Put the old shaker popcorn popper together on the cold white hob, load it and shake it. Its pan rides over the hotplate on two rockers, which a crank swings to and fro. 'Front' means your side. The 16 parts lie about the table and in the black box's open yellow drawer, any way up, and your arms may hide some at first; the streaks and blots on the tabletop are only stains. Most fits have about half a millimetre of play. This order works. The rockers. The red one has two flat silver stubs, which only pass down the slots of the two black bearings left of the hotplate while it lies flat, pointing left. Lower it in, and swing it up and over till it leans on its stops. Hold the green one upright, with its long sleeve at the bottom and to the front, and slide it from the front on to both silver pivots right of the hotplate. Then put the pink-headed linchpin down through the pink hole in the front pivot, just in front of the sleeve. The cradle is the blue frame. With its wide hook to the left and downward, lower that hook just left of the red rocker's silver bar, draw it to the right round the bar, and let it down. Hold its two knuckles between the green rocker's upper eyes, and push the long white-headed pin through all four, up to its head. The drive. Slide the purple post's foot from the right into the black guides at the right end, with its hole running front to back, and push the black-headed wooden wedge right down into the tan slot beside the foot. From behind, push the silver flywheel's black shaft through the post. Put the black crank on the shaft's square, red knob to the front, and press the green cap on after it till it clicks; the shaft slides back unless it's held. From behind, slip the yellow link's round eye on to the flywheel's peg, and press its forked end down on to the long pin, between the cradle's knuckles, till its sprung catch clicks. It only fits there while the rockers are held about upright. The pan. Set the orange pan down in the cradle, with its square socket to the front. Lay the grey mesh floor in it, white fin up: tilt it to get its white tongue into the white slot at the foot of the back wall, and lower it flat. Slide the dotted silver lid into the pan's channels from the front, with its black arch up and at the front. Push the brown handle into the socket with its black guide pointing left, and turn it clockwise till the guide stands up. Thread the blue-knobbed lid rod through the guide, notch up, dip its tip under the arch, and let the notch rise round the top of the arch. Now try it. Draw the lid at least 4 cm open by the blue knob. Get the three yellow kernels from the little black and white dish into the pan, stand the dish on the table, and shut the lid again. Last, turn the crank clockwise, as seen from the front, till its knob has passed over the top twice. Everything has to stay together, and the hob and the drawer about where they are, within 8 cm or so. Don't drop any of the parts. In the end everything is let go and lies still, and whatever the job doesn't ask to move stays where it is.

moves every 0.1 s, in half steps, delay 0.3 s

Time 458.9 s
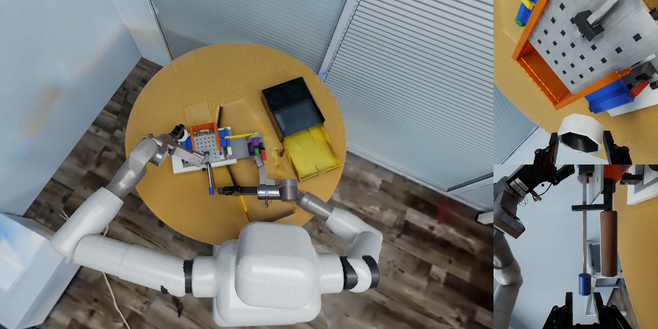C573 R475772305400500498500600499026e608764262 L434770363509583555452552429057e389702255

L436538494495504510490
L436540494495504510490
L436540496493504510490
L436540496493504510490
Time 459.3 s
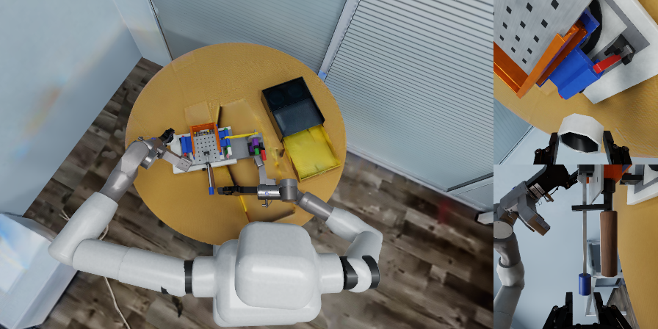C573 R475772305400500498500600499026e608764262 L421777362505584554446547431057e388704251

L438542500493504510490
L442544502491504509490
L446542502491504509490
L466526502496502506490e503514508
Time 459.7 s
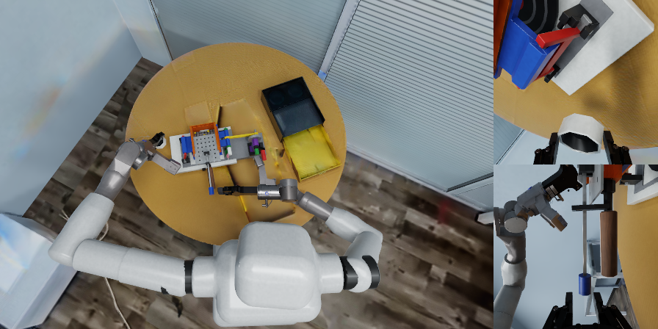C573 R475772305400500498500600499026e608764262 L409784361501587550440540431057e388704251

L474522504496502504490e503514508
L475522506496502504490
L474522506
L480516505498502502490
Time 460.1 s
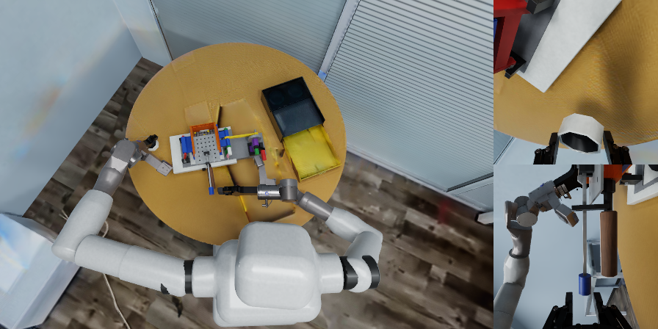C573 R475772305400500498500600499026e608764262 L400791361497589546436534431057e388706254

L484516503
L486512503498500502490
L488512501498500504490
L488510503
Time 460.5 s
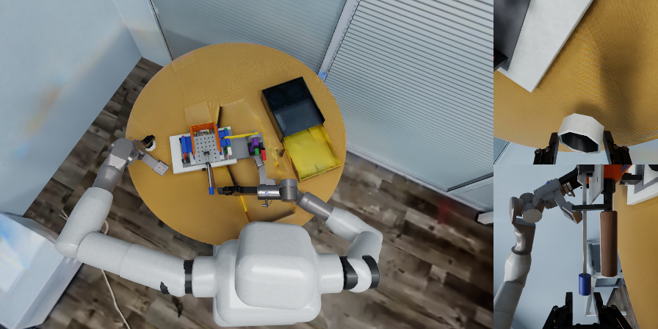C573 R475772305400500498500600499026e608764262 L395795363496589545435531431057e389707257

L490512503498502502490
L490510501
L494506500
L498504500
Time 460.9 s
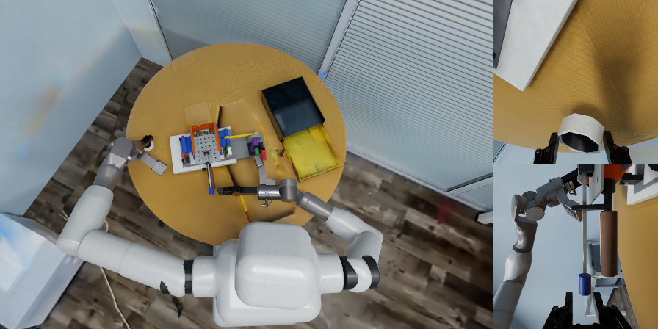C573 R475772305400500498500600499026e608764262 L393797363495590544434530431057e390707258

hold
hold
hold
hold
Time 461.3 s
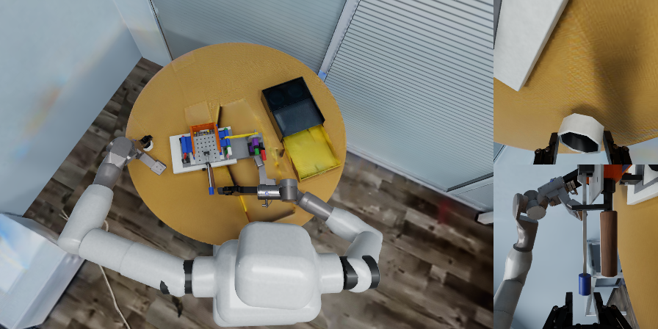C573 R475772305400500498500600499026e608764262 L392797364494590543434529431057e390707259

L500512498
L500520498500498502490
L498518498
L500516498
L500514500
L498516498
L500510500
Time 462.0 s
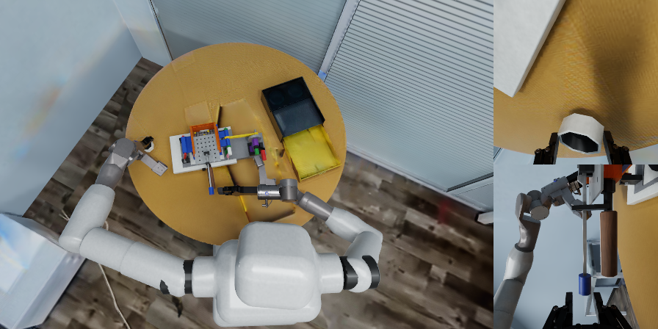C573 R475772305400500498500600499026e608764262 L392801363493590543434528431057e390708260

L500510498
L500508500
L498510500
L498508500
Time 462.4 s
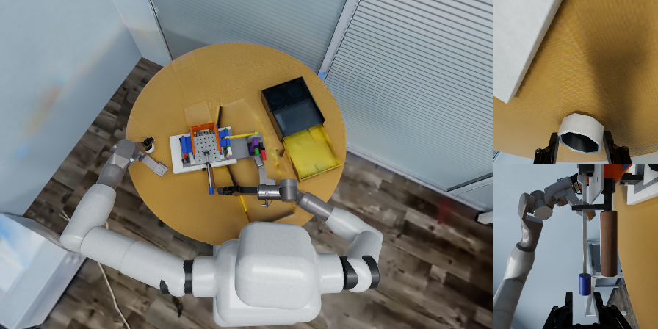C573 R475772305400500498500600499026e608764262 L392803363493590543434528430057e391709261

L500506500
hold
hold
hold
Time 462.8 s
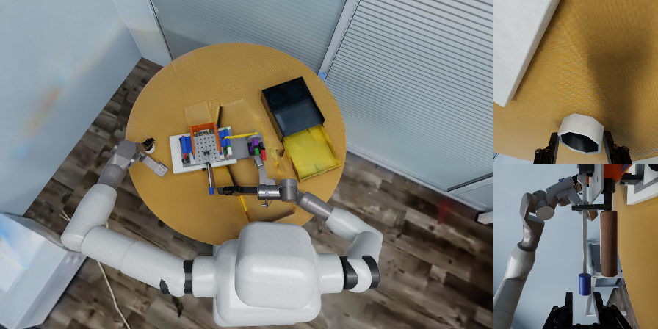C573 R475772305400500498500600499026e608764262 L392805363493590543434528430057e391709261

hold
L500500500500498502514
L500500500500498502509
L504500498500500500507
hold
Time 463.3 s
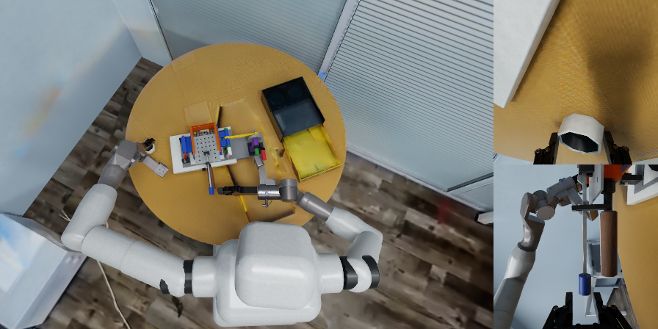C573 R475772305400500498500600499026e608764262 L392805363493590543434528430057e391709261

hold
hold
hold
hold
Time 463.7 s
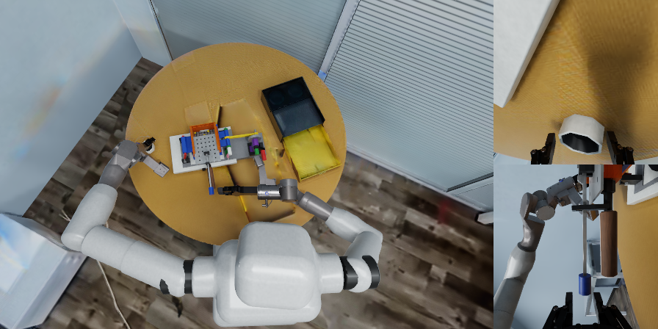C573 R475772305400500498500600499026e608764262 L392805363492590543434528430065e391709261

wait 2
L500484494
L501468486
L505452486500502498500
L511442491
L514428507501504492500
L519420521501506486500
L517408543499506482500
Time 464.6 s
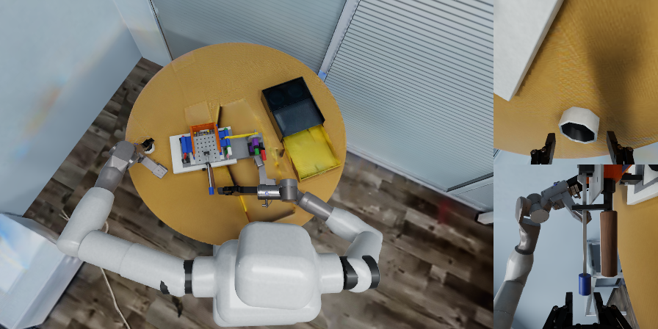C573 R475772305400500498500600499026e608764262 L392800360493590542434527430065e389708257

L518404555497508480500
L519398566499508480500
L517400565500508478500e530492564
L519402566500508478500e541494575
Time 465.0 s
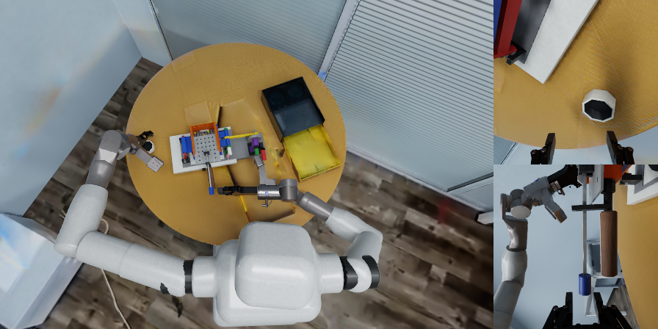C573 R475772305400500498500600499026e608764262 L396786362503592540434532432065e389705257

L519406566498508476500
L511444541499504488500
L497476520
L496498502
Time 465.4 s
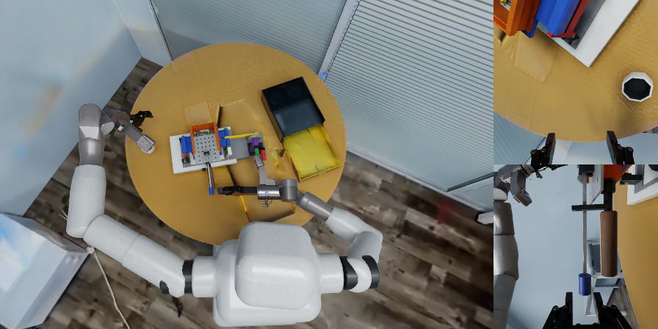C573 R475772305400500498500600499026e608764262 L401767374521590537435541436065e395702269

hold
hold
hold
hold
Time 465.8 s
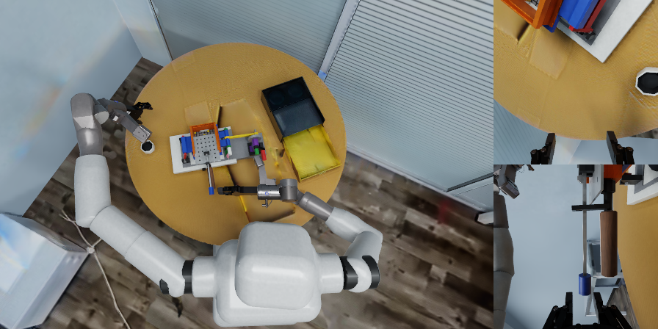C573 R475772305400500498500600499026e608764262 L403760379526589536437544437065e400701277

R500496500503502484500
R500494498506504470500
R498478498510504469505
R498480498510502469505
R498478498510502469507
R498480500510504469500
R494478496510502469505
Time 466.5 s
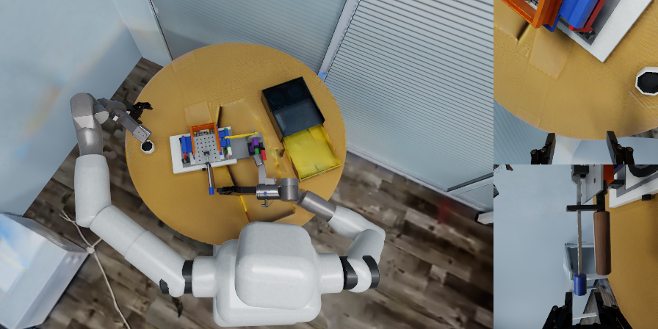C573 R475772305402521502521598502029e609762264 L403760379526589536437544437065e400701277

R492478495508502469500e459500537
R492476497510502469500e449502539
R492474497510502471500
R492474497510502471500
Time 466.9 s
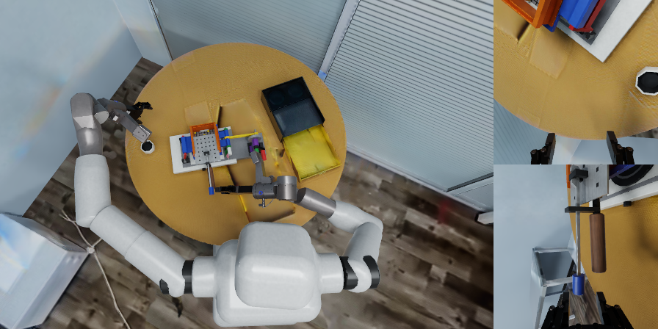C573 R475771305409542506542590506034e607760270 L403760379526589536437544437065e400701277

R492476495508500469500
R490482495505500482500
R490486499
hold
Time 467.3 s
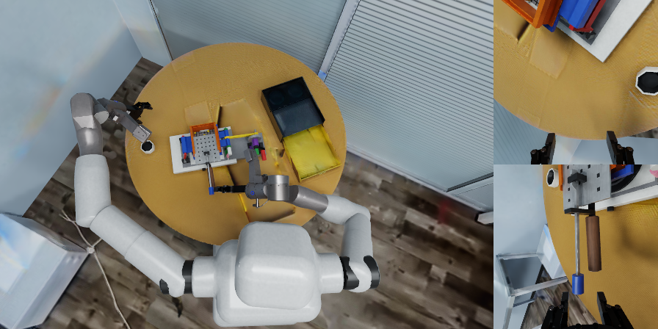C573 R476769305425565511566575510036e597759280 L403760379526589536437544437065e400701277

hold
hold
R488512501502500498500
R478522502
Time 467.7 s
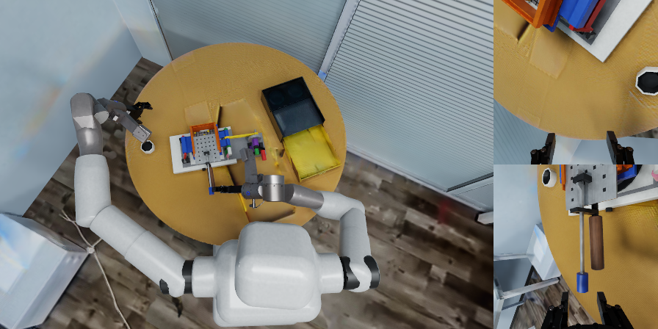C573 R475767305428568512569572511036e592757284 L403760379526589536437544437065e400701277

R480518499502500498500
R484516501500500498494e495486516
R486516501500500498494e497484518
R490516505
R492510503
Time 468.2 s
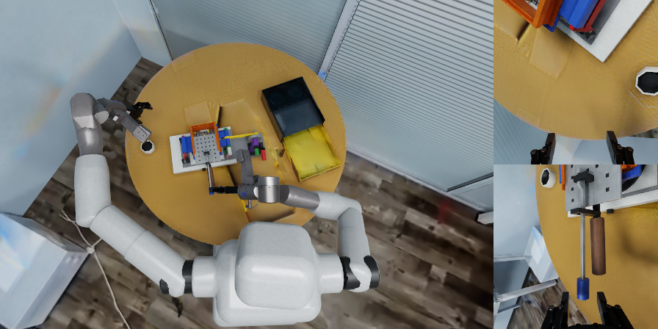C573 R472769305428568514570570512036e590758284 L403760379526589536437544437065e400701277

R490508501
R490508501e497490512
R490508501e499488512
R494508504502500498493
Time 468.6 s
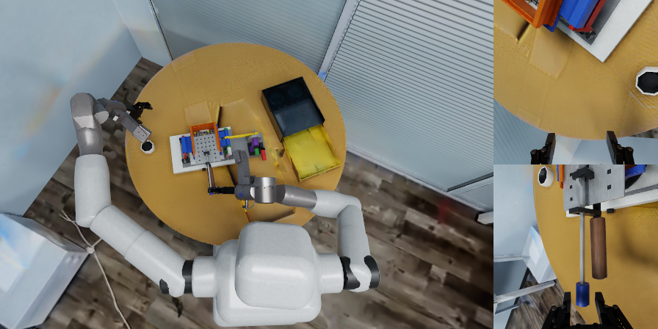C573 R470772306429569514571570512031e590756286 L403760379526589536437544437065e400701277

R494510504500500498493
R494504502500500500472
R498502502500500500475
R498500500500500500484
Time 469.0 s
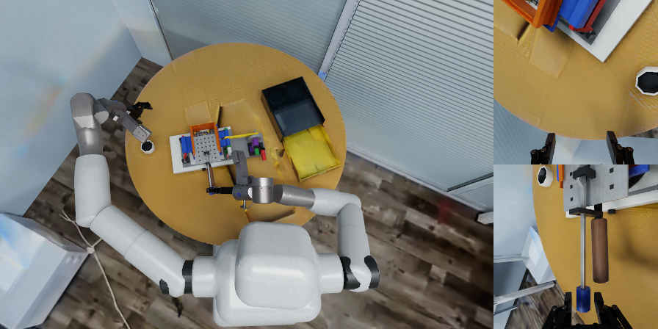C573 R468774306429569514571569512027e589754288 L403760379526589536437544437065e400701277

R498500500500500500484
R500500500500500500484
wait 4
R497500512
R494500522
R494498530
R494498532
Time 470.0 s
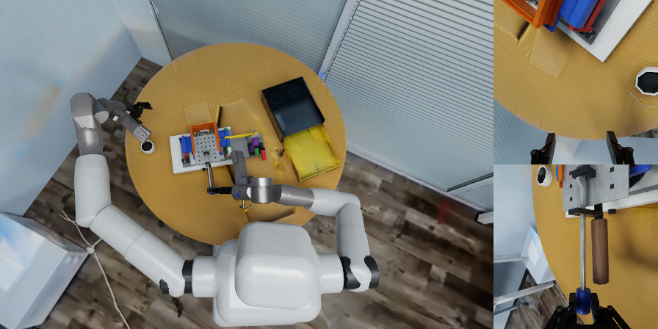C573 R467774306430570514571569512018e588754288 L403760379526589536437544437065e400701277

R494498532
R494500528
R497500520
R497498516
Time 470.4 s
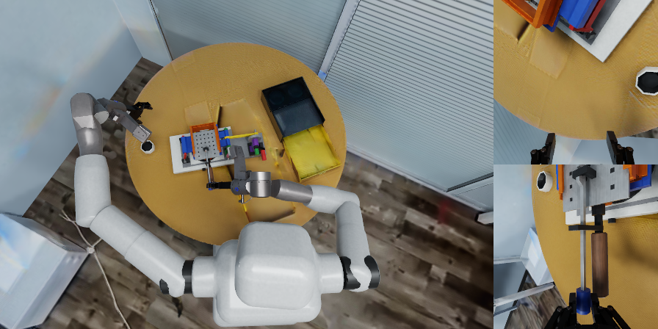C573 R466774311430570514571569512018e587753289 L403760379526589536437544437065e400701277

R497498516
R497500516
R497500512
R497498512
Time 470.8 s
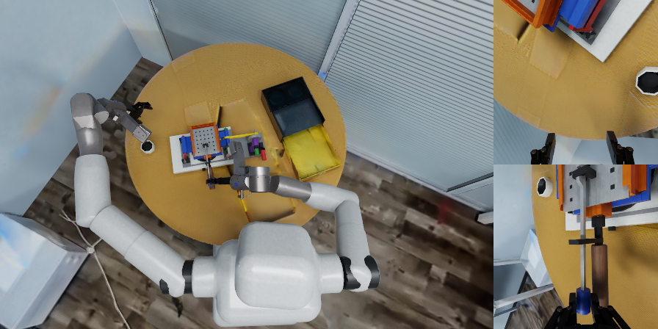C573 R465774315430570514571569512018e586752290 L403760379526589536437544437065e400701277

R497498514
R497500512
R498500506
hold
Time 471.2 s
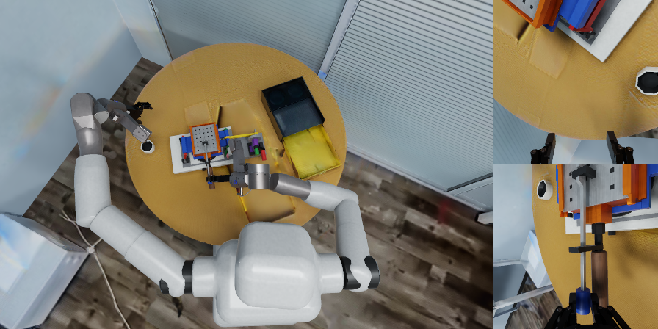C573 R465774317430570514571569512018e586752291 L403760379526589536437544437065e400701277

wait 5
R500500502500500500514
R502500502500500500509
R502500502500500500507
hold
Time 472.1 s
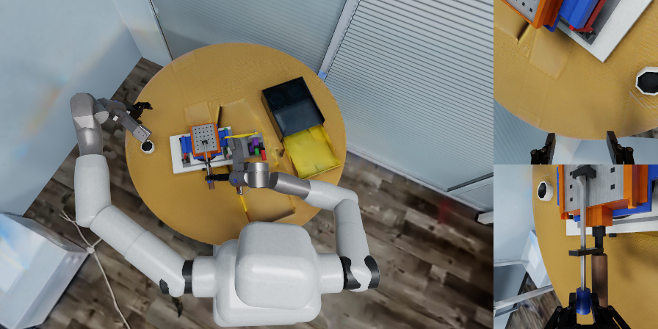C573 R465774318430570514571569512018e585751291 L403760379526589536437544437065e400701277

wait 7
R514486497
R528476494
R548476503502504500500
R562484508504508498500
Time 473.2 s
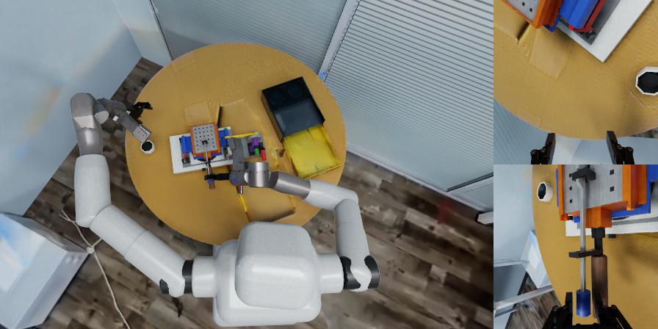C573 R465774318430570514571569512027e586751291 L403760379526589536437544437065e400701277

R571500517504512498500
R571512519504512498500
R563516518504512498500e548510467
R559520520506512498500e545512465
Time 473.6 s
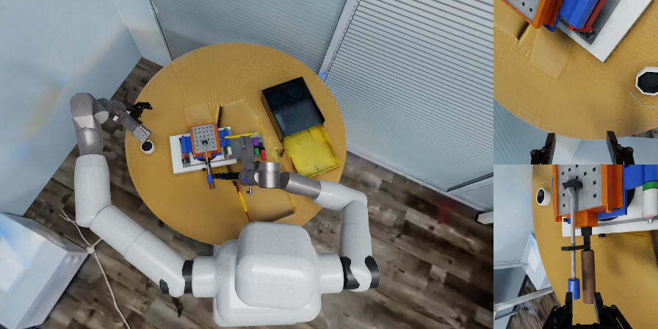C573 R473770319430569516571569512027e593750290 L403760379526589536437544437065e400701277

R563524522506514498500
R566528525506514498500
R566528527508514499506
R566530529510516499506
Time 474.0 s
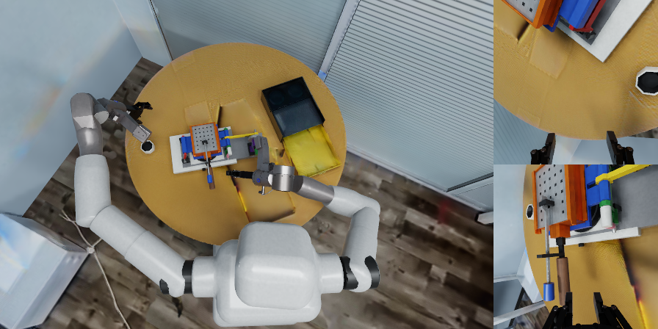C573 R486772323432569525572568509027e603751284 L403760379526589536437544437065e400701277

R566528529510516499500
R566528527510516501500
R566528529512516501500
R564530527512516501500e538498447
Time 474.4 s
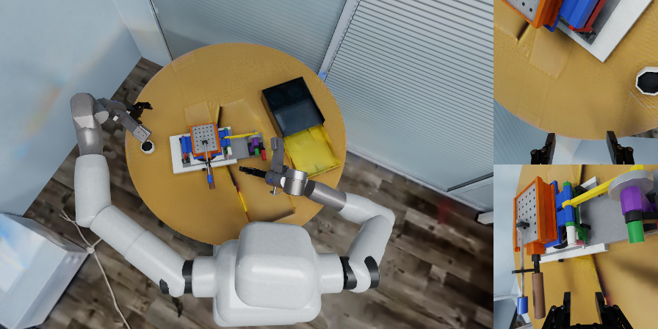C573 R499777329435567536574567506031e614751276 L403760379526589536437544437065e400701277

R560526524514516501506e534498446
R553524520514514503506
R543520515512510503500
R535518513510510501500
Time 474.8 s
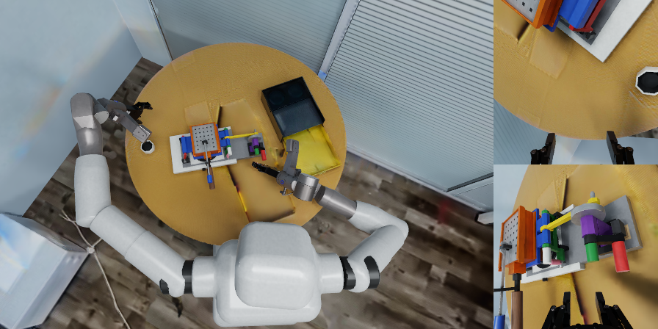C573 R513781336440561551573568505033e623749266 L403760379526589536437544437065e400701277

R522512506506506500500
R516512503506506500500
R518508507510506501500
R516510503510506503500
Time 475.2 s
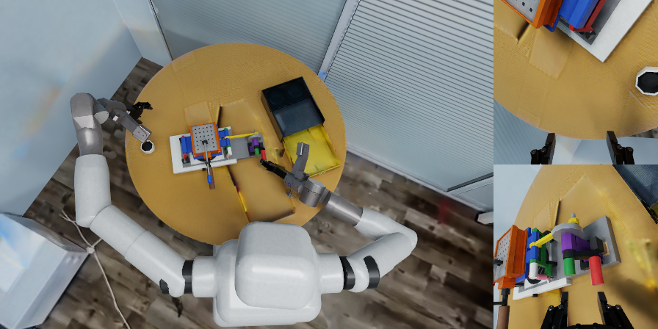C573 R521784340443555561572569506037e628748260 L403760379526589536437544437065e400701277

R516512503508506503500
R514514503508506501500
R516512505508506501500
R510512503516510505500
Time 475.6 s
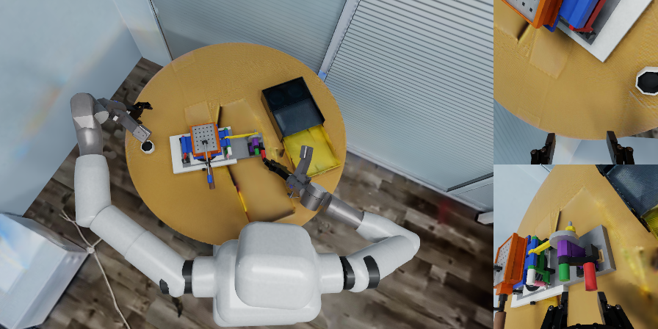C573 R523784341444549567571570508037e629747257 L403760379526589536437544437065e400701277

R506512502528514506500
R497518492514508505500
R495518490
R498504500
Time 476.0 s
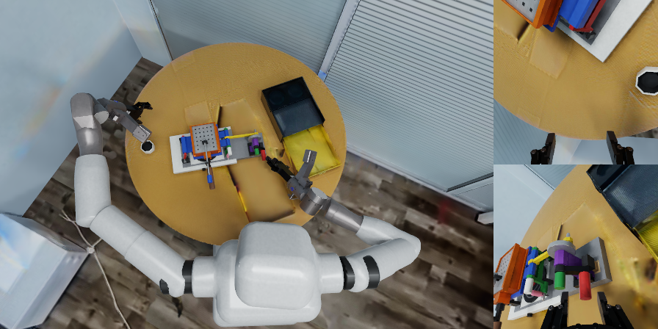C573 R526784343447542574571570511037e630748254 L403760379526589536437544437065e400701277

hold
hold
hold
hold
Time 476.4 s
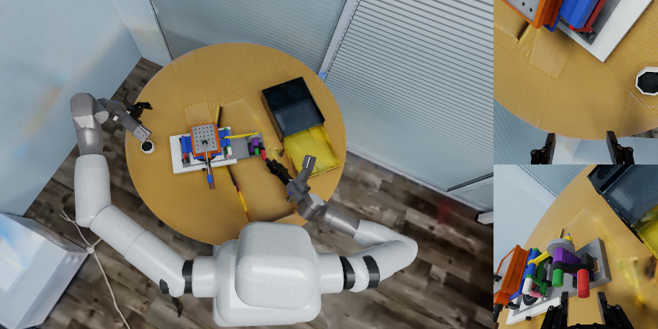C573 R526787342449536578570571513037e628751253 L403760379526589536437544437065e400701277

R489514509
R479526515
R481520511
R483514509500498500494
R485514513502498498494
R485514513
R489508507
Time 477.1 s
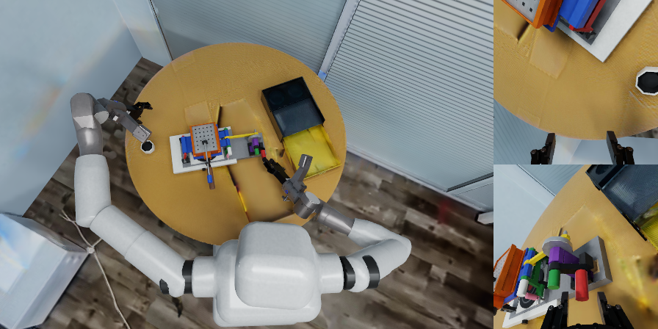C573 R523790344449536578569571513036e625754254 L403760379526589536437544437065e400701277

R492506505
R491506507
R489506509
R491504507
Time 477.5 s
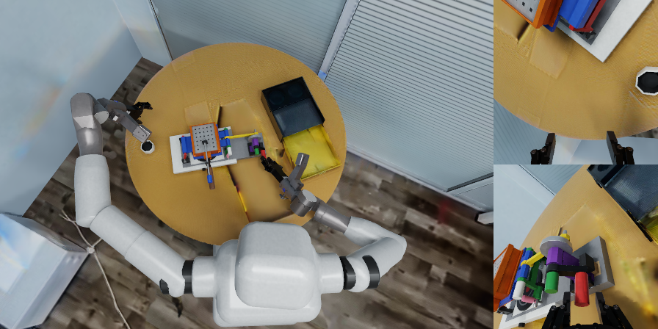C573 R521792347449536578570570513032e622756255 L403760379526589536437544437065e400701277

R494504506500500500494
R493504508500500500494
R494502506500500500489
R498502502500498500489
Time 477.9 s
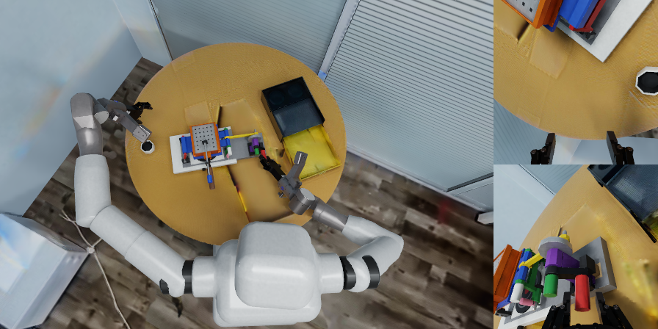C573 R519793348449536578570570513031e621757256 L403760379526589536437544437065e400701277

R498502498500498500489
R500502500500500500490
R500502500500500500494
R500502498500500500494
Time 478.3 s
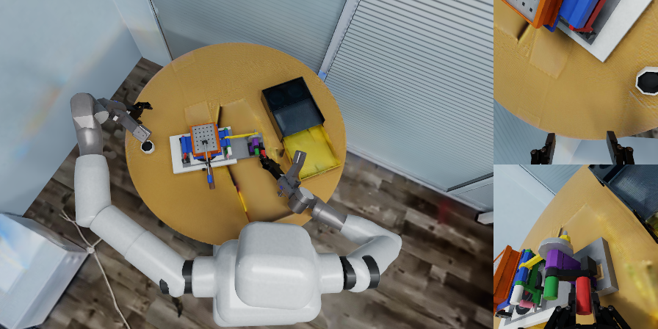C573 R518793349449535578569571514019e620757257 L403760379526589536437544437065e400701277

R500502498500500498494
R500502498500500498504
hold
hold
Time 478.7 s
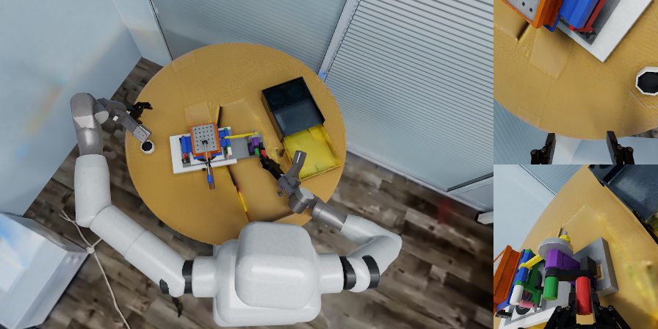C573 R518794349449535578569571514019e620757257 L403760379526589536437544437065e400701277

R496504498
R492508497
R486512497
R482516495
R472514494
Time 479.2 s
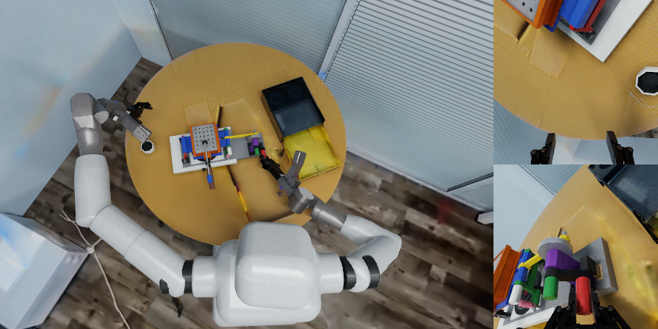C573 R518794349449536578570570514019e619758257 L403760379526589536437544437065e400701277

R467514492
R463508491
R463502491
R463494491
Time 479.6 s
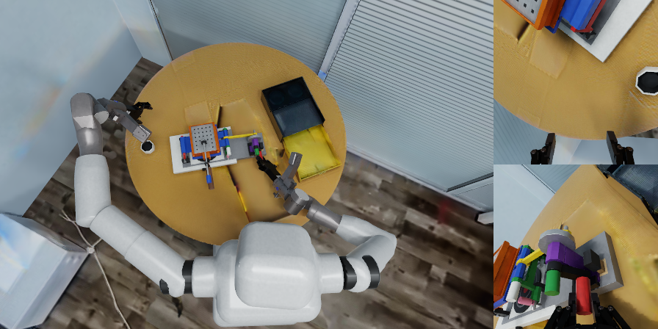C573 R514796348449535579570570514019e616760258 L403760379526589536437544437065e400701277

R463488491
R467482492
R469476490
R472468492e484510499
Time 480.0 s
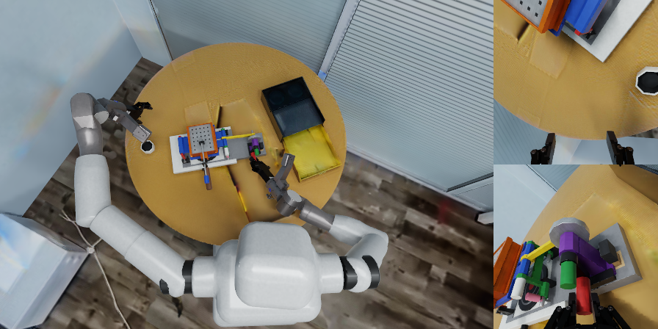C573 R507796347450536579570570513019e611763259 L403760379526589536437544437065e400701277

R476464494e486508499
R486462495
R492460497
R498456500
